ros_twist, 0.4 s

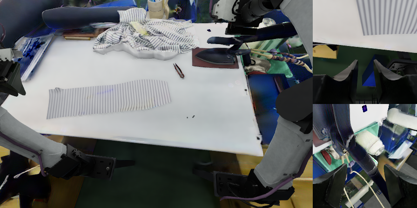R 579 -270 223, 66 1 -75, 75 -1 66, 65. L 233 588 153, -1 -1 -100, 21 -98 1, 27. Camera 52 -1 548, 41 10 -91, 12 -99 -5

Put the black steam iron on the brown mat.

right_twist: {linear: {x: -0.002, y: 0.001, z: 0.000}, angular: {x: 0.01, y: 0.00, z: 0.00}}
right_gripper: {position: 0.065}
left_twist: {linear: {x: 0.000, y: 0.000, z: 0.000}, angular: {x: 0.00, y: 0.00, z: 0.00}}
left_gripper: {position: 0.028}
